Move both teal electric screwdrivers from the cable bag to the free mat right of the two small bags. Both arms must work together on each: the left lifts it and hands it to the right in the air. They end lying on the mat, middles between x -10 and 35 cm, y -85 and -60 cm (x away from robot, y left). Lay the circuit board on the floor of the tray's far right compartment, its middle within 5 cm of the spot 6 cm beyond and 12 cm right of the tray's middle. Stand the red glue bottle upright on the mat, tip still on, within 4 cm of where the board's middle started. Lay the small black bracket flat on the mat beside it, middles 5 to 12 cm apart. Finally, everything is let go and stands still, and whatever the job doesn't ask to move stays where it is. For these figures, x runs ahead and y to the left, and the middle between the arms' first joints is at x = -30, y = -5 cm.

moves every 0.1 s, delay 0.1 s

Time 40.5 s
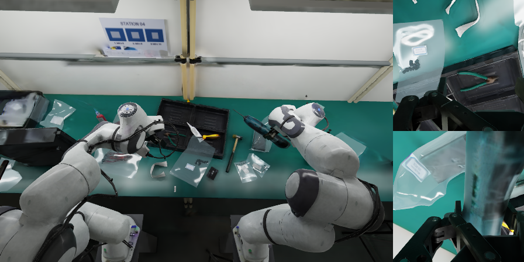C560 R610752393478594525427501431054e589634280 L454739373513599511415505553088e409636259

R542492501503528501490 L450500501498486503500
R542493501503527501490 L450500501498487502500
R543494502503527501490 L449500501498487502500
R544496503503527501490 L449500500498487502500
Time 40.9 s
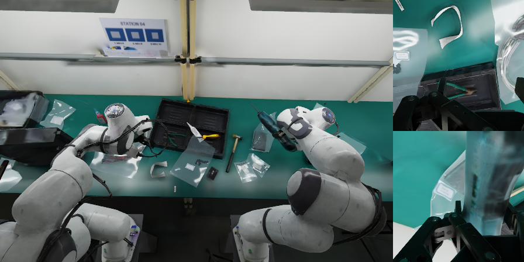C560 R622751393483594531413500451054e589634280 L442740372510599510410505542088e409637255

R544500505502528501490 L449500499498487503500
R544503507502528501490 L450500499498487503500
R541507508502528500490 L450500498498487503500
R540509510502528500490 L450500497498486503500
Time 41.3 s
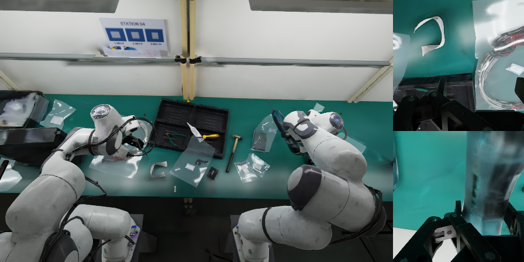C560 R635752392491593535403499476054e589634282 L427741370507599509405504531088e410638251

R538514511502523500490 L450500496498486503500
R537519511502518500490 L450500496498485503500
R534526511501511499490 L450500494498485503500
R533531511501506498490 L449501493498485503500
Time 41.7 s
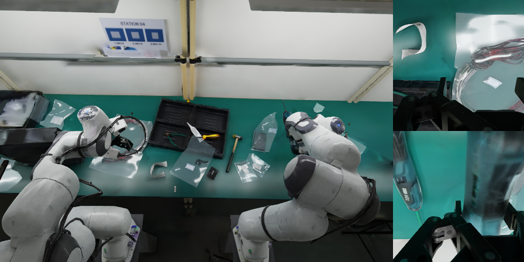C560 R644758392497593537400497499054e589635289 L413743367504600507402503518088e412639249

R528537511501502497490 L449501492498484503500
R525540511500501496490 L449501491497483503500
R521542511500500496490 L452501490498479502500
R518543511500500497490 L453501489498476501500
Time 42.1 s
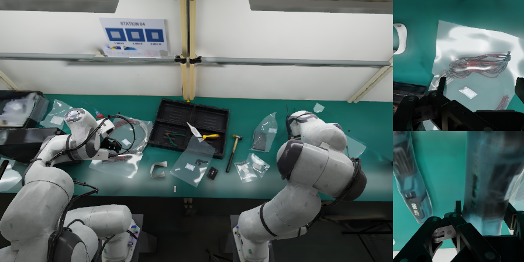C560 R651771392499593537400497503054e589639305 L398744363501600504400501499088e415639249

R517543511 L455501488499474501500
R517542510 L457501487499472501500
R515534510501500497490 L459501486499472501500
R513527510502500497490 L461500485499472501500
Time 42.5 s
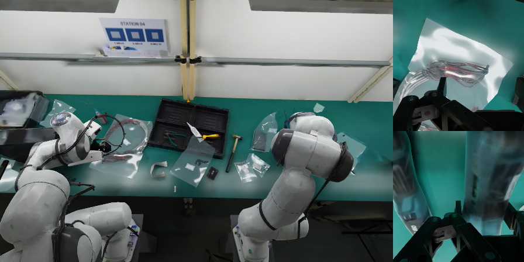C560 R654785392499593536400497503054e590645317 L386746358501600502404502472088e419639249

R509520510502500497490 L460501482499472501500
R507516510502500498490 L458502480499472501500
R506511509 L456504479499472501500
R506508508 L455506479499472501500
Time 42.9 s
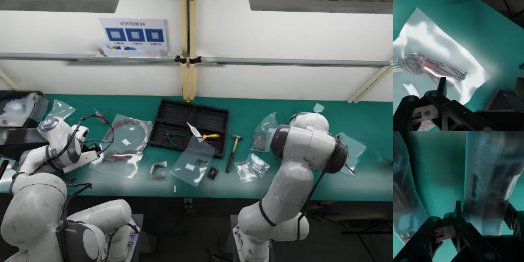C560 R655792393499593536400498503054e592649323 L376748351501600501415501447088e422639249

R505506508502500498490 L454509481500472501500
R505505507502500498490 L453512484500471502500
R504503507502500498490 L452517488500474503500
R504500506502500498490 L451522492500477503500
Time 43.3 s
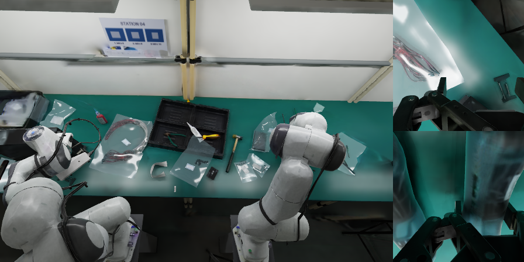C560 R655794393499593536400498502054e593651325 L366750345501600501431502428088e425639251

R504499506 L450527496502485505500
R504499506 L449531498503491507500
R504499506 L449534500504495508500
R504499506 L451536501504497508500
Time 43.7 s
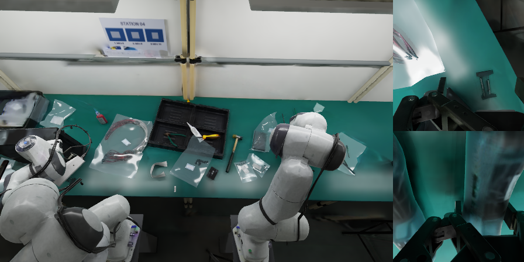C560 R655794393499593536400498502054e593651326 L353757341495600506443502418088e423637257

R504499505 L452538503504499508500
R503499503 L454538504503500508500
R502499501 L462531503501501506500
L465529503501501505500
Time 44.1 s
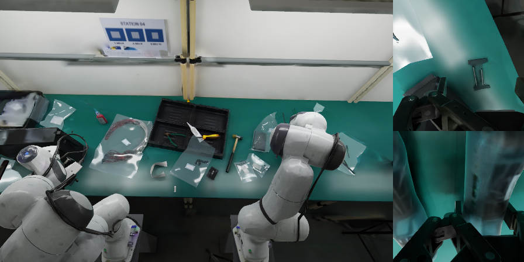C560 R656794395500593537400499502054e593652326 L344766341487599511445502417088e418634265

L468525504501501505500
L468523504501501505500
L470521503500501505500
L474517502500501504500
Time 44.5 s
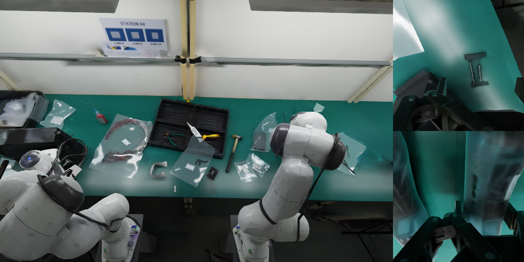C560 R656794395500593538400499502054e593652326 L339772342483598513445502417088e412633273

L476515503500501503500
L477514503500501503500
L477513503499501503500
L476514503499501503500
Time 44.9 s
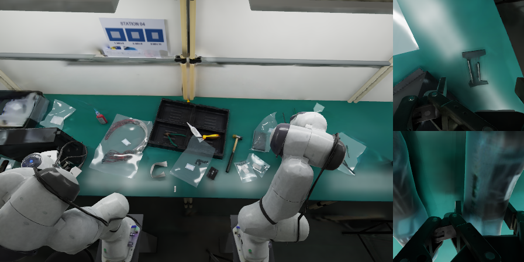C560 R656794395500593538400499502054e593652326 L337774342481597515445502417088e409633277

L476514503499501503500
L476514504500501503500
L478513503
L480511502
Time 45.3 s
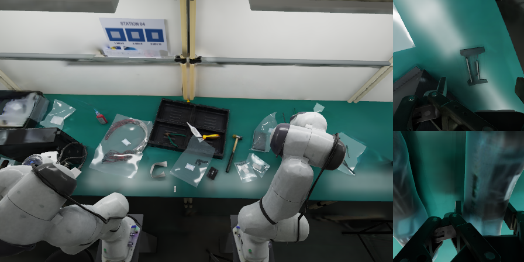C560 R656794395500593538400499502054e593652326 L335776342480597516444502417088e406633280

L482509502
L483507502
L483506502
L485507500
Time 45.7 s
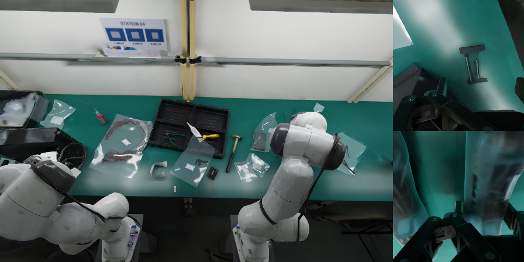C560 R656794395500593538400499502054e593652326 L333776343479596516444502417088e404633282

L490508499
L496507499
L500504499
hold
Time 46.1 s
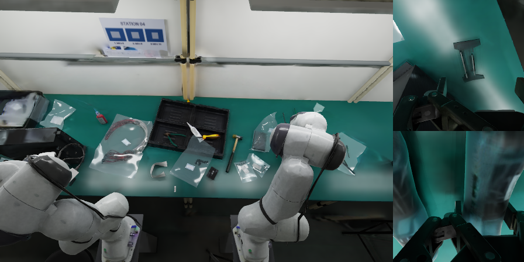C560 R656794395500593538400499502054e593652326 L330779342478597514444500417088e401634285

L502498500
L502496500
L502496500
L502496500
L502497500
L502497500
L502497500
L502497500
L502497500
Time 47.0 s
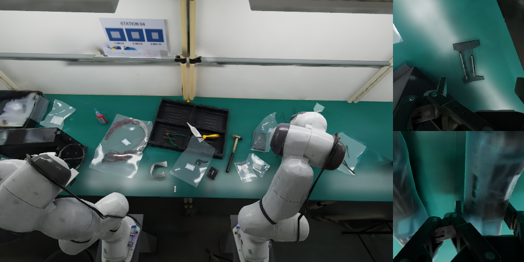C560 R656794395500593538400499502054e593652326 L330779343478597515444500417088e401634286

L503498500
L503499499
L504500498
L503501498
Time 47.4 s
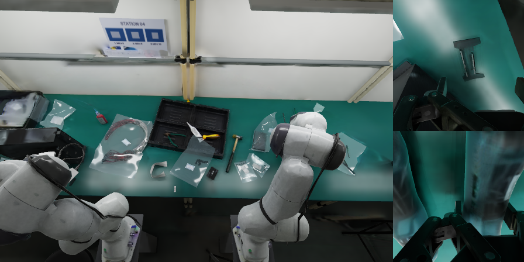C560 R656794395500593537400499502054e593652326 L330778343478596515444500417088e401634285

L503501499
hold
hold
hold
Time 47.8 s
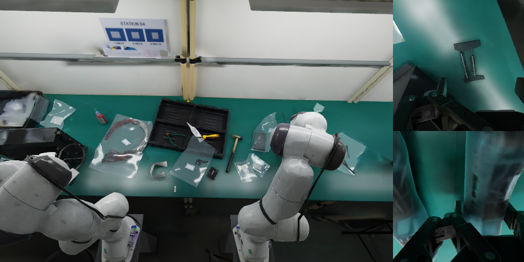C560 R656794395500593538400499502054e593652326 L331778342478596515444500417088e402634285

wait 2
R500500500500500500528
R500500500500500500528
R500500500500500500528
R500501500500500500521
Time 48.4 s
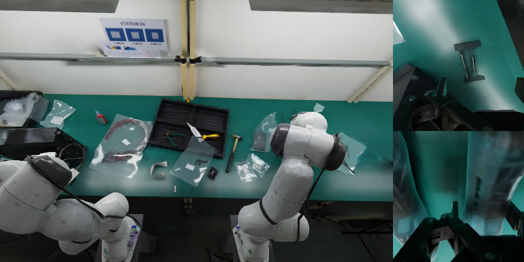C560 R656793395500592538400499502068e593651326 L331778343478597515443500418088e402634285

R499493497499500500508
R499485495
R499471495
R498461495
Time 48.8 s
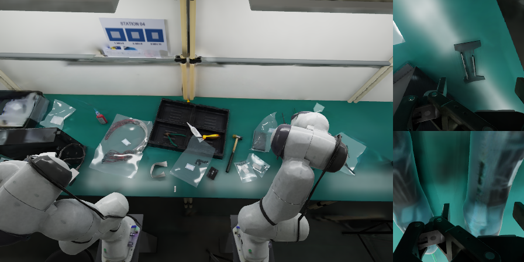C560 R657789396501592539400500502082e592648322 L331778343479597515443500418088e402634285

R494454496
R491453495
R483457492498500502500
R476461490497499502500
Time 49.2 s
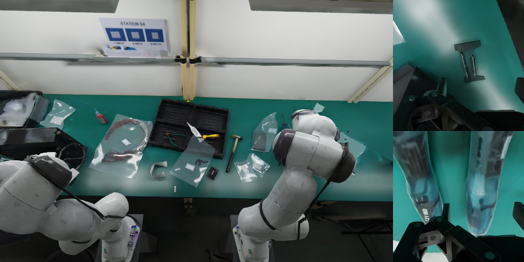C560 R657774396502592539400502502082e590642312 L331778343479597515443500418088e402634285

R465471488495495501500
R457479486493492501500
R451490485493491500500
R450497485493491500500
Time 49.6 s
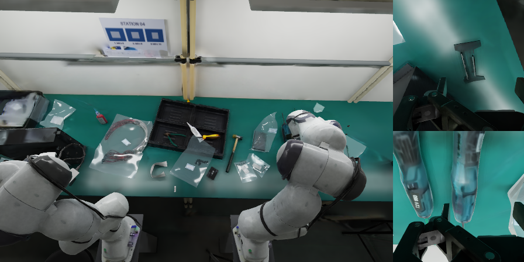C560 R649766393500593536400502497082e589637301 L331778343479597515443500418088e402634285

R451501484493491499500
R453501485493491499500
R454501486494491498500
R454500487494491498500
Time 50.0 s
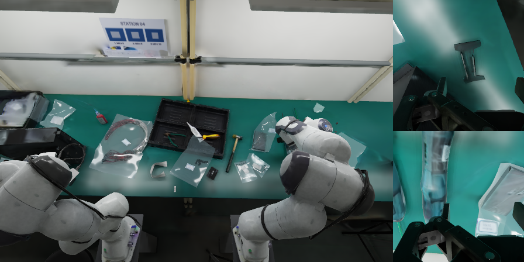C560 R634766389497596529401502486082e588635291 L331778343478597515443500418088e402634285

R453500488494491498500
R453499488494491498500
R453499487494492498500
R454499486493492498500
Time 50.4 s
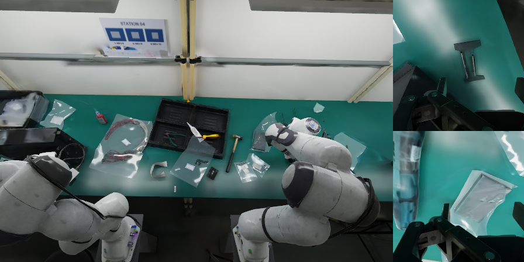C560 R620766385496597524403502475082e587634284 L331778343478597515444500417088e402634285

R456499485493492498500
R457499485493493497500
R458500484494493497500
R458500484494493497500
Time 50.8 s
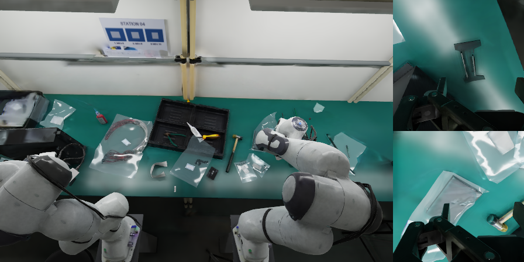C560 R603766381495598518406502465082e586633278 L331778343478597515444500417088e402634285

R459501484494493497500
R459501484493493497500
R458502485493493497500
R457502485493493496500
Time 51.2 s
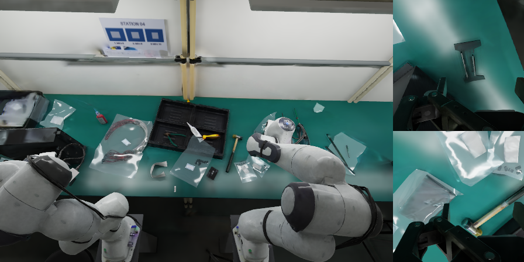C560 R590767376495599513410501456082e584633274 L331778343478597515444500417088e402634285

R457503485494493496500
R457503485494492496500
R458504485493492496500
R458504485493492495500
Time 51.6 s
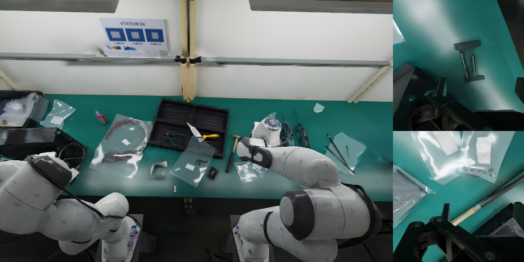C560 R577768372495600508414500449082e583633272 L331778343478597515444500417088e402634285

R459505485493492495500
R459506485493492495500
R459507485495490496500
R459508485496489496500
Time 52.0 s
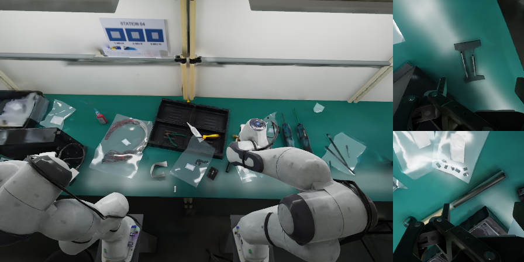C560 R563769366497600502421499439082e581633272 L331778343478597515444500417088e402634285

R458510485497488497500
R457512485498488498500
R457514485498487498500
R458515486499487499500
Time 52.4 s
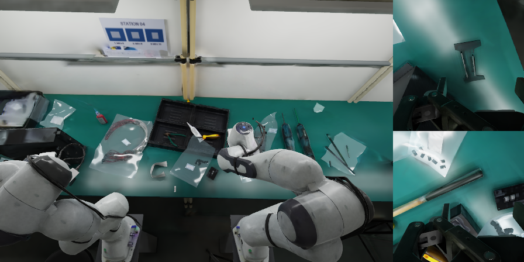C560 R552771361499600501430500429082e580633272 L331778343478597515444500417088e402634285

R468514491499491499500
R472515493499492499500
R476515495499493499500
R477515496499493499500
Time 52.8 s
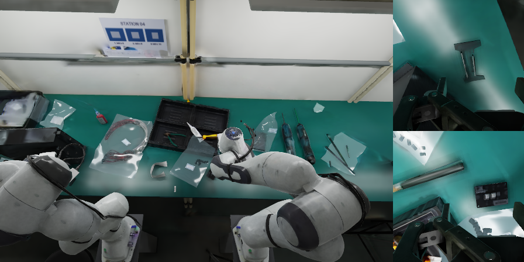C560 R542773356500600501439501421082e579633273 L331778343478597515444500417088e402634285

R478515496498494500500
R483513498498496500500
R486512499498497500500
R487510500499497499500
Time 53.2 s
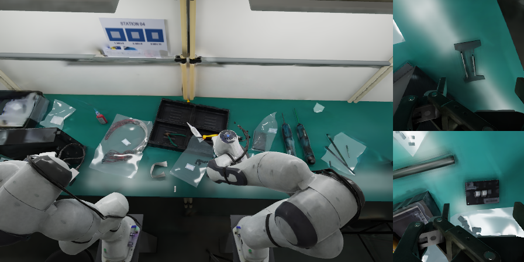C560 R538775354499600501443500418082e578633275 L331778343478597515444500417088e402634285

R486510500499497499500
R485510499499497499500
R485510499499497500500
R486511499
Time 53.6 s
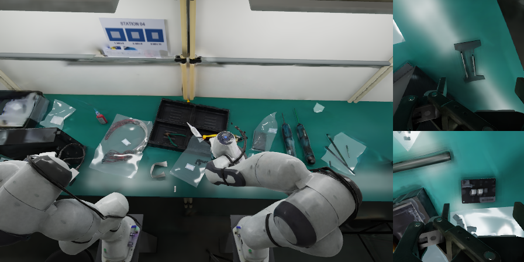C560 R535776353500600501446501416082e577633276 L331778343478597515444500417088e402634285

R488510500
R491509501
R493508502
R494508502
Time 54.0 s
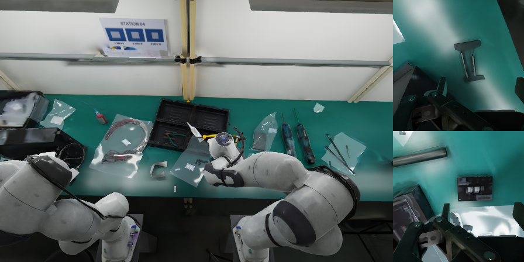C560 R534776353499600501447501415082e577633277 L331778343478597515444500417088e402634285

R494508502
R494508502
R495507502
R496505503
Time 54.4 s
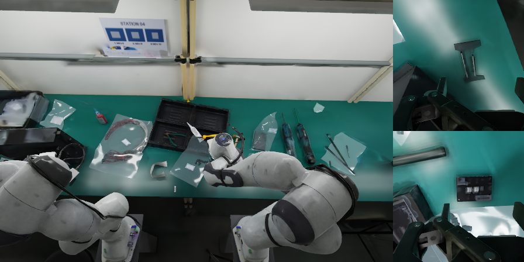C560 R533778352499600501447500415082e576633278 L331778343478597515444500417088e402634285

R497502504
R498499504
R499498502
R501498500
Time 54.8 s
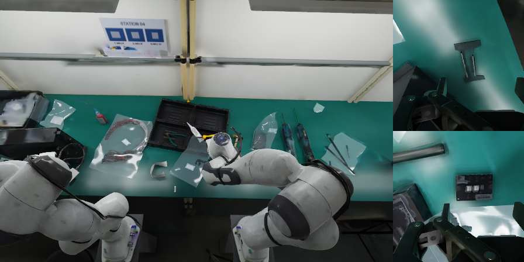C560 R532779353499600500447500415082e574633280 L331778343478597515444500417088e402634285

R502498499
R502499498
R502499498
R502499498
R502499498
R502499498
R502499498
R502499498
R502498499
R501498499
R501498499
R501498499
R501498500
hold
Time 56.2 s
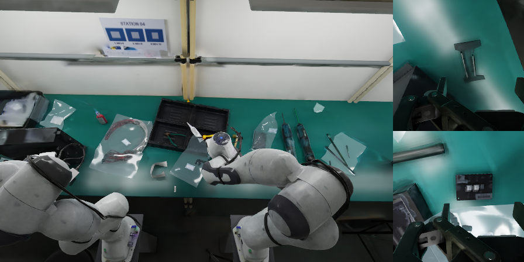C560 R532778353500600500447499415082e574633280 L331778343478597515444500417088e402634285

hold
hold
hold
hold
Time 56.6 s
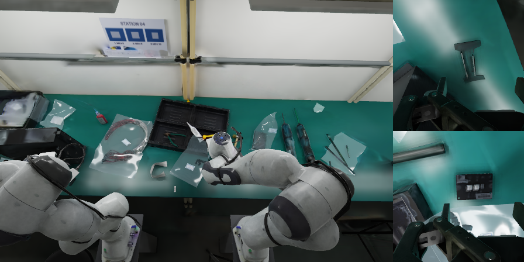C560 R532778353499600500447500415082e575633280 L331778343478597515444500417088e402634285

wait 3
R501510500500499499507
R501520499500499499507
R502530499500499500506
R501538501
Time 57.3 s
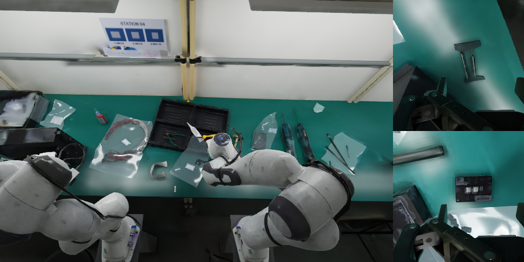C560 R532779352500600500447500415089e574633281 L331778343479597515444500417088e402634285

R501534502
R500534503
R500531504499498499500
R499528505
